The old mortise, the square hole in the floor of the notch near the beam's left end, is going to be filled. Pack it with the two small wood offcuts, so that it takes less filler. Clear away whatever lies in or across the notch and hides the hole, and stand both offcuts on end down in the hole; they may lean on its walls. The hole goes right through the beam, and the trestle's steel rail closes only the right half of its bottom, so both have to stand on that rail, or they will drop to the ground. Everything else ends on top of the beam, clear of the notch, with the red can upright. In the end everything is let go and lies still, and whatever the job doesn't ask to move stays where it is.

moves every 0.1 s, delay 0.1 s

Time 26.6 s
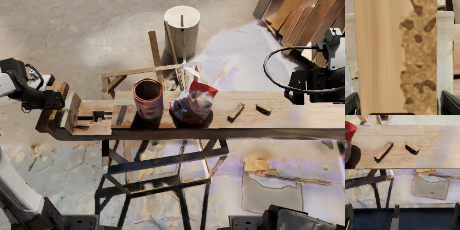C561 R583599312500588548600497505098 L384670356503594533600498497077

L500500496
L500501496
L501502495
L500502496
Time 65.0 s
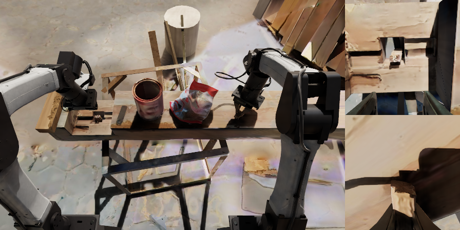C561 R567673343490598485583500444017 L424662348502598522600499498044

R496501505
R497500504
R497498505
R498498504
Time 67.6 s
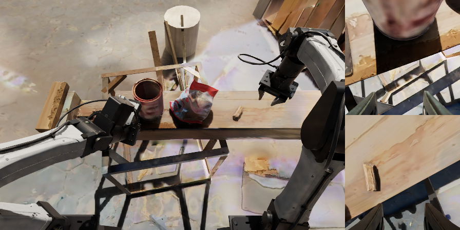C561 R585648340497600501586503448041 L470657322521583551593498464044

R535468481505496493500 L545500503510500495500
R535468482506496492500 L547500505510500495500
R534467482506496492500 L549496507511500494500
R534467483506496492500 L552492509511501493500
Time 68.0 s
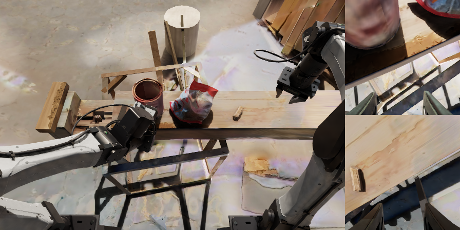C561 R595640337502600508587502450041 L482658319525579555591499459044

R534467483506496493500 L552492509511501493500
R535466485507496493500 L552493507511501493500
R535463487508496492500 L552495505511501493500
R524469490507496493500 L552495505511501493500
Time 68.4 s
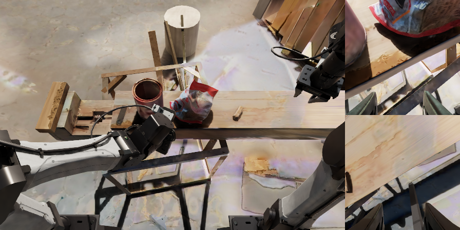C561 R605633333506599513587501452041 L497657319531574560589499455044

R513478494505496495500 L552495505510501493500
R505486496503497496500 L552494505510501493500
R503489497502498497500 L552494504510501493500
R503489498502499497500 L552496502510502493500
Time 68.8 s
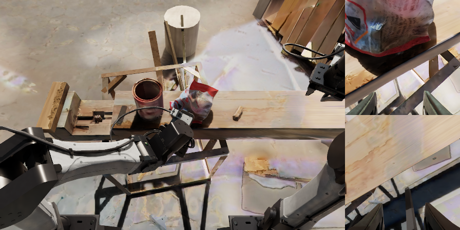C561 R610629331508598516588501453041 L511657318537568563587499450044

R503489498502500497500 L552497502510502494500
R503490498502500497500 L551498502510502494500
R502492498502500498500 L552498502510502494500
R502495499 L551499504510503494500
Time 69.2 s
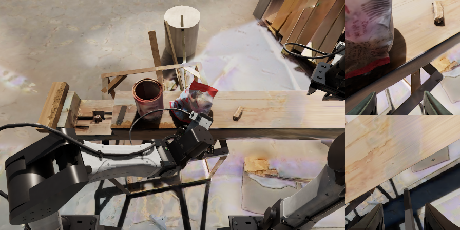C561 R610627331509598517589500454041 L526657317543561566585499447044

L551500507510503495500
L550502512510503495500
R500502501 L549504516510503495500
L546506520510502495500
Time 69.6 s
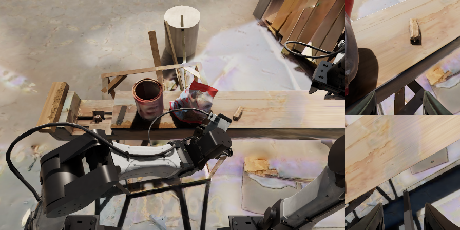C561 R610626330510598518589499454041 L540657319548555569582499443044

L543508524509502496500
L536509527508502497500
L530509527507502497500
L522510526505501497500
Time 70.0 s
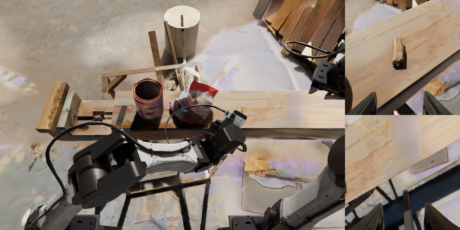C561 R610626330510598518589499454041 L553659325552548571581500441044

L515509519504501498500
L513510514503501498500
L513509512503501498500
L514510512502501498500
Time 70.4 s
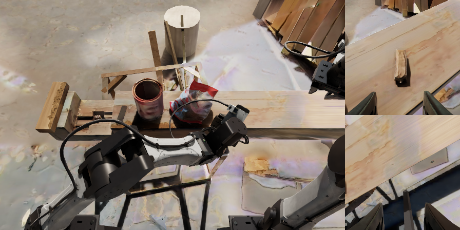C561 R610626331510598518589499454041 L556659331552546572581501441044

L512511513
L509512512
L508513511502501500500
L508516509
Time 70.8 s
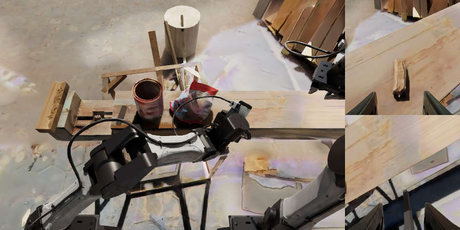C561 R610626331510598518589499454041 L558659334553544573581500441044

L508517509
L507516506
L505514504
L504513503
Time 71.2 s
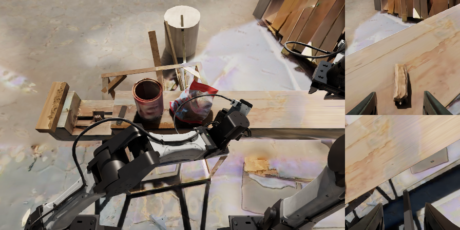C561 R610626331510598518589499454041 L559660336553543573581501441044

L505513502
L503512502
L502508501
hold
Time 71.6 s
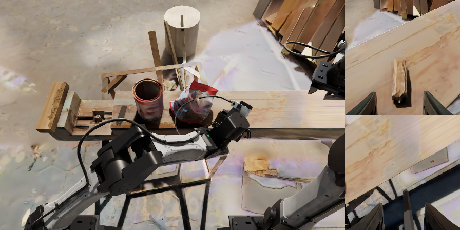C561 R610626331510598518589499454041 L560664336553545572580502440044

L502494501501500497500
L502493501501500497500
L501495501
L500497500
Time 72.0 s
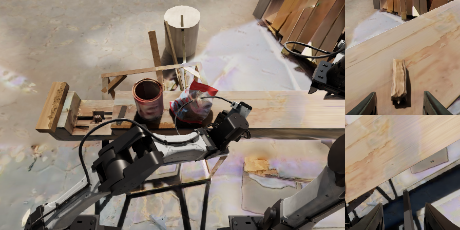C561 R610626331510598518589499454041 L560664337554544572580501440044

hold
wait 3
L502505503
L504510507
L504510507
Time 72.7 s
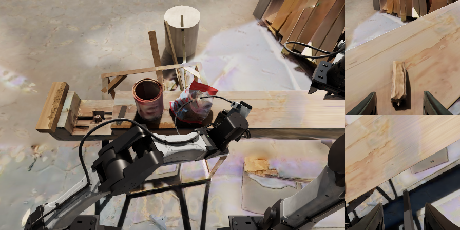C561 R610626331510598518589499454041 L561663337554543573580501440044

L504514509
L503517508499499502500
L505516507
L502514504
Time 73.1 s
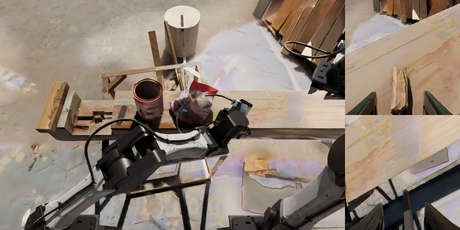C561 R610626331510598518589499454041 L562664340554541573580500440044

L500516503499500503500
L500517503499499503500
L501519504499499503500
L501519504499499503500
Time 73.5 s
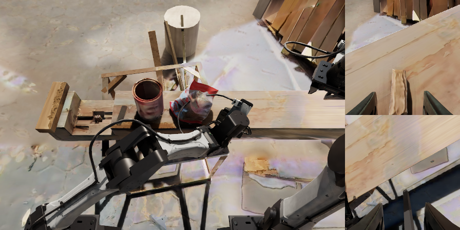C561 R610626331510598518589499454041 L564666341554541573581499441044

L499518503499499503500
L498514503499499503500
L497511502499500503500
L498509502
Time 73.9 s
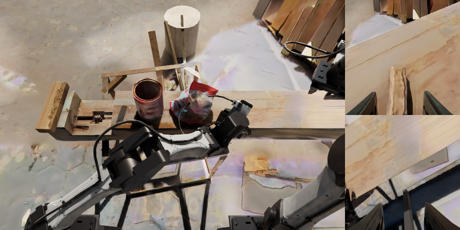C561 R610626331510598518589499454041 L564668342554541573581500441044

L498509501
L499509500
L499509499
L499509499
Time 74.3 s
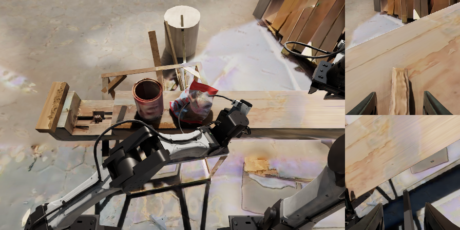C561 R610626331510598518589499454041 L564669342554541573581500441044

L499506499
L499502499
L500499500
L501498500
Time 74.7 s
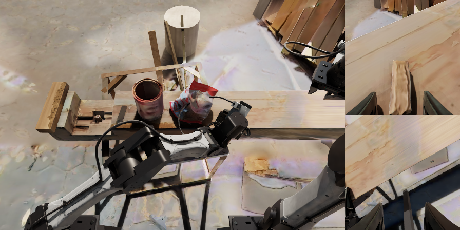C561 R610626331510598518589499454041 L563671342553543573581501441044

L501498500
L501498500
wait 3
L500499500500500499460
L500499500500500499460
L500499500500500499476
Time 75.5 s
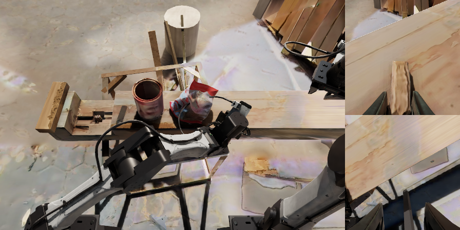C561 R610626331510598518589499454041 L564671342553543573581501441021

L500499500500499499484
L500499500500499500484
L500499500500499500484
hold
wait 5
